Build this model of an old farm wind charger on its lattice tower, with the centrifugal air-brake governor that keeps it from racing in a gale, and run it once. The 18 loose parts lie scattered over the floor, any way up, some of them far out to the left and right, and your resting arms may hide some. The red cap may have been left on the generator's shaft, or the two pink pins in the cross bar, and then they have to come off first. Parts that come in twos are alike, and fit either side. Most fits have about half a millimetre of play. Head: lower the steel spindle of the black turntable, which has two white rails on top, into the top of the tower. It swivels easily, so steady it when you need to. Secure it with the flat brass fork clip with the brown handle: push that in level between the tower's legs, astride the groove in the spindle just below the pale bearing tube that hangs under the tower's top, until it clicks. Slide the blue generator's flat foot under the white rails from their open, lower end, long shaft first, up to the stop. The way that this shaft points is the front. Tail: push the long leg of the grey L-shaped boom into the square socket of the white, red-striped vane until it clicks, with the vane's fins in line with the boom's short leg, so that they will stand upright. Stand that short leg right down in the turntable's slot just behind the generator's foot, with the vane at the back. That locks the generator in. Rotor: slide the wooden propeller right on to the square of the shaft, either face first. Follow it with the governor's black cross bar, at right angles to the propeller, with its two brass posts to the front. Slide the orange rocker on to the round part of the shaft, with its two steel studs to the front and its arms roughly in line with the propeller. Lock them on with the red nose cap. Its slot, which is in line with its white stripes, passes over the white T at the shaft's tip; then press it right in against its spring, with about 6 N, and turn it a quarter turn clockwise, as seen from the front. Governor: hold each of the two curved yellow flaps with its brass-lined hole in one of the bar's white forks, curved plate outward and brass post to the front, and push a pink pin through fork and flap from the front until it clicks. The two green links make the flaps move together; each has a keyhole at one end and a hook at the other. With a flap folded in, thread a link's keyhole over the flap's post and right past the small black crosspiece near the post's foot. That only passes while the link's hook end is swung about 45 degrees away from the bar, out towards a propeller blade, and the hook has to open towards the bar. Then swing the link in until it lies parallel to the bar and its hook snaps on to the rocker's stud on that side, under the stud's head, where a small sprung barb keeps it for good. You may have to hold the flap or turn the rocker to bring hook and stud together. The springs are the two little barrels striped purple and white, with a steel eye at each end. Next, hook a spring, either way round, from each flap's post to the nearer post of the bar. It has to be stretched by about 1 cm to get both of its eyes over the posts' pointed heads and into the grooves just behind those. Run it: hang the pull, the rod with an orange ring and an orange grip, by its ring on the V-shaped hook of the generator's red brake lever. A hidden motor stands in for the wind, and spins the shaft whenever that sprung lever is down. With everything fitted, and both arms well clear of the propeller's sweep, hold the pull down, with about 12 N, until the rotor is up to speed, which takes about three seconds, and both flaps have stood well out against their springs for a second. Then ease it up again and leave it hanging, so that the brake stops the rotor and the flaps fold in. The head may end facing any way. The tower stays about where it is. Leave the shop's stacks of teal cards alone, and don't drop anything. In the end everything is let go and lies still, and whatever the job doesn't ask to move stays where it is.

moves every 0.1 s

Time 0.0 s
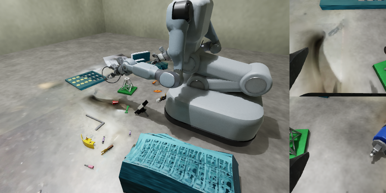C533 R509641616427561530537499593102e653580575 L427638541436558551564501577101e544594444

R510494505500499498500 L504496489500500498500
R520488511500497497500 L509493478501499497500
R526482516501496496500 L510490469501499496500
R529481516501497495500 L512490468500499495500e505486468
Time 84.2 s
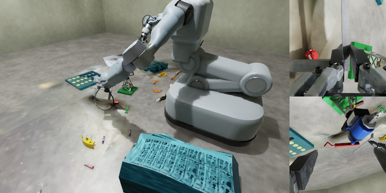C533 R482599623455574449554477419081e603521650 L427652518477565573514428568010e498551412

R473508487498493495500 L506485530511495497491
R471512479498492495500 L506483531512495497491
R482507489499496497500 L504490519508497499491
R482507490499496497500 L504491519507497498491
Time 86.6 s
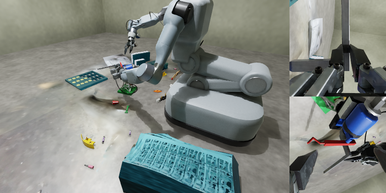C533 R460607608478575437566464434081e562522642 L435622573454505589485401498010e511582435

L503509502
L503508503501500500491
L502508503502500499491
L501507503
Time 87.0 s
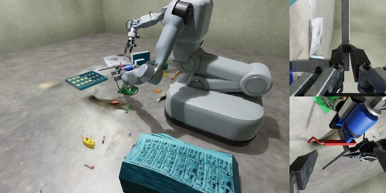C533 R460607608478575437566464434081e562522642 L436625574454504589485401497010e512583437

Re498495500 L500504501
Re498495500
hold
hold
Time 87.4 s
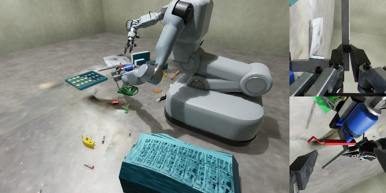C533 R460607608478575437566464434081e561521642 L436626574454504589484401496010e512583437

hold
hold
hold
hold
hold
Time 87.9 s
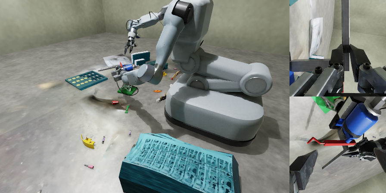C533 R460607608478575437566464434081e561521642 L436626574454504589484401496010e512584437

hold
L501500499500498500491
L502500499499497500491
L503500498499497500491
L502500497500496500491
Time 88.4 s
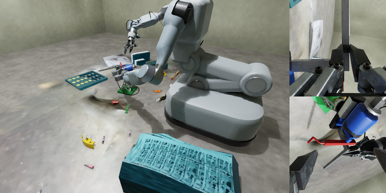C533 R460607608478575437566464434081e561520642 L437626574451504587485401496010e513584437

L501500498
hold
L499502499
L500506499
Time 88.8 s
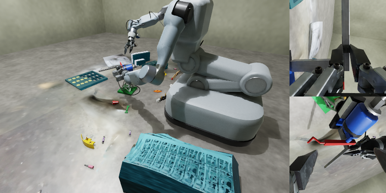C533 R460607608478575437566464434081e561520642 L437626574450504586484401495010e514585437

L500507499
L500505499
L500503499
L500503500
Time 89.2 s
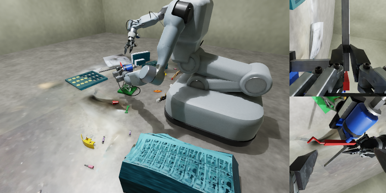C533 R460607608478575437566464434081e561520642 L437628574450504586484401496010e515585438

L501504500
L501503500
L500503500
L500503500
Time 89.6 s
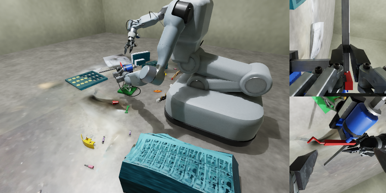C533 R460607608478575437566464434081e561520642 L437629574449504586484401495010e515585438

L501505500
L501508500
L501508500
L501506500
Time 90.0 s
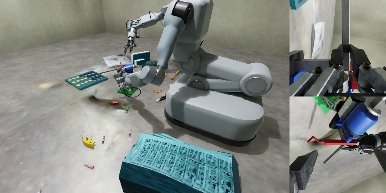C533 R460607608478575437566464434081e561520642 L438631574449504586484401496010e515586439

L501506500
L501506500
L501506501
L501507501
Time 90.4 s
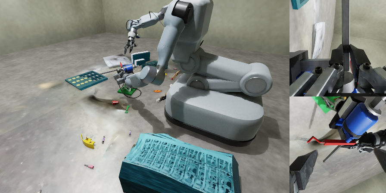C533 R460607608478575437566464434081e561520642 L438633574449504586484401495010e516586440

L501505500
L501505500
L501506500
L501506500
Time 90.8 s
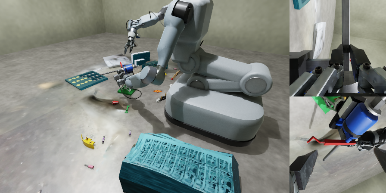C533 R460607608478575437566464434081e561520642 L439635574449504586485401495010e516587441

L501506501
L501507501
L501506500
L501504500
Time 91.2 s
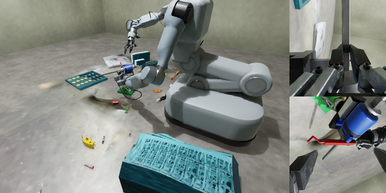C533 R460607608478575437566464434081e561520642 L439636574449503586485401495010e516587442

L501504500
L501504500
L501504500
L501504500
L501504500
L501504500
L501504500
L501504500499500500514
L501504500499500500510
L501504500499500500507
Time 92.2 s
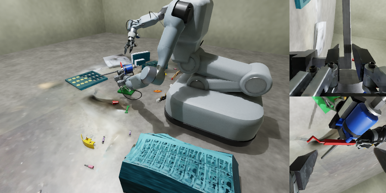C533 R460607608478575437566464434081e561520642 L439637574450504586485401495018e516588442

hold
hold
hold
R511507499501504498500
R521513498502508496500
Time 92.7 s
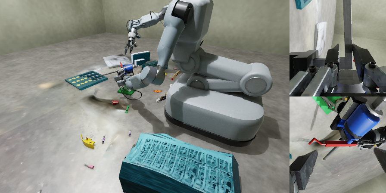C533 R462609608476576440562464430081e565521643 L439637574449504586485401496019e516588442

R532517496501510494500
R535517493501510494500
R536518492502509494500
R523510493501505497500e517492506
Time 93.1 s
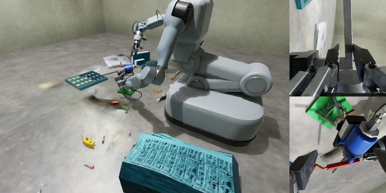C533 R474616607474579445548462421081e578521648 L439637574449504586485401496019e516588442

R522510492500505497460e515490505
R528514498502508495460
R537520497502510493461
R524512495501506496479
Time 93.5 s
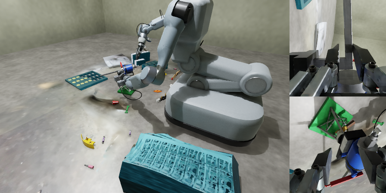C533 R484622607473583451536461415037e586520650 L439637574449504586485401496019e516588442

R523510493501505497491e513491503
R527513496502509496500e516489503
R537519497503510494500
R524512496501505496500
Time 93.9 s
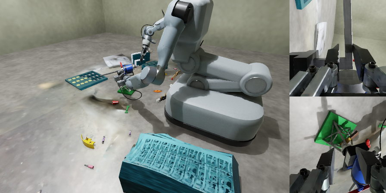C533 R494627606471586457524463410032e593517651 L439637574449504586485401496019e516588442

R523511493500505496500
R528515497502509495500e513492501
R537519495502510494500e515491501
R523511496501505496500
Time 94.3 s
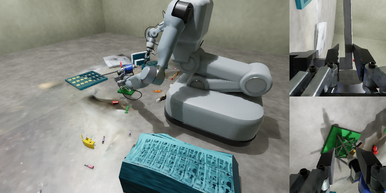C533 R504633605472588462511464407032e598516651 L439637574449504586485401496019e516588442

R522510496501506496500
R527514497502510495500
R536519494501510494500e514497500
R524512494500505496500e504493500
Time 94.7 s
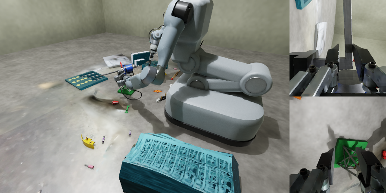C533 R514638604474591467497465406032e603516651 L439637574449504586485401496019e516588442

R523511497502506496500
R526514498503509496500
R536518493501510494500
R524511494500506496500
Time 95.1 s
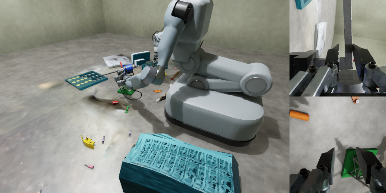C533 R524644603475593474484469406032e606516651 L439637574449504586485401496019e516588442

R523511495501506496500
R528515497502510496500
R537519494501511494500
R524512494500506496500e505501499
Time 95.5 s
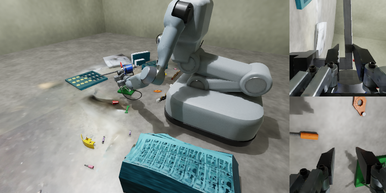C533 R535649603478595479470473409032e610518650 L439637574449504586485401496019e516588442

R522511495501506496500
R527514497502509495500
R536518494502510494500
R524511495501506496500
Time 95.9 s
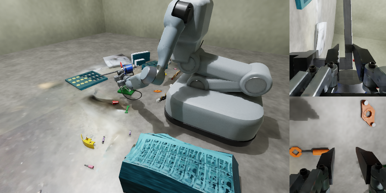C533 R544655602482597485458478412032e611519650 L439637574449504586485401496019e516588442

R524511494500506496500
R527514497501509496500
R537519495502511494500
R524511495501507496500
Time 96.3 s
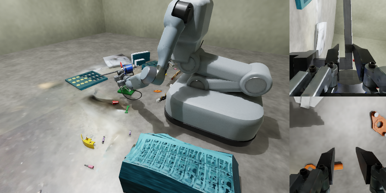C533 R554660601485598489446483418032e613522649 L439637574449504586485401496019e516588442

R523511494500506496500
R527515497502509495500
R537519495502510493500
R523511495501506496500e506509498
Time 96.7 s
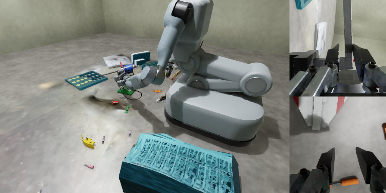C533 R565666600491599493436489424032e613524649 L439637574449504586485401496019e516588442

R522511497501506496500e507509497
R523513499501508496500
R526514498501508496500
R521511498502506497500
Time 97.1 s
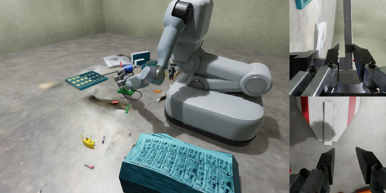C533 R573670599495600496428493431032e615527648 L439637574449504586485401496019e516588442

R516508497501504497500
R513507497500503497500
R511506500501503498500
R510505500501503498500
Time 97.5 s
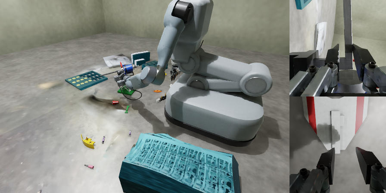C533 R577672599497600497425496434032e614529648 L439637574449504586485401496019e516588442

R509504498500503498500
R507504499
R507504499500502499500
R508504499501502499500
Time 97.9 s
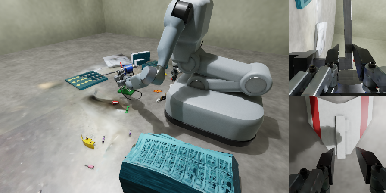C533 R580674598499600498422498437032e614530648 L439637574449504586485401496019e516588442

R506503499
R504502499
hold
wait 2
R500511501501501500500
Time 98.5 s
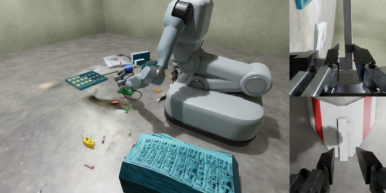C533 R581675598500600498422499438032e613531648 L439637574449504586485401496019e516588442

R500520502
R501519502502501500500
R501515502
R501513499
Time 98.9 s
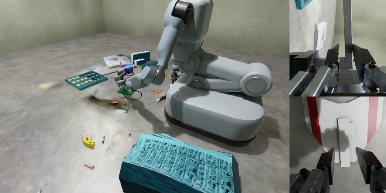C533 R581682599499600500421500439032e609536647 L439637574449504586485401496019e516588442

R500512501
R500510501
R500508501
R500507500
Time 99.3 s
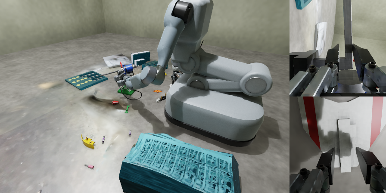C533 R581686599500600500421500439032e607539646 L439637574449504586485401496019e516588442

R500505501
R500504500
R500504500
R500504500
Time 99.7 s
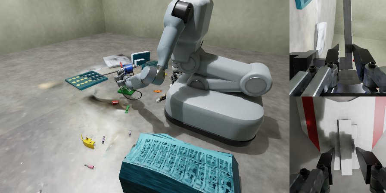C533 R581688599500600500421500439032e607540646 L439637574449504586485401496019e516588442

R499503500
R499502500500500501468
R499501499500500501468
R501500500500500500480
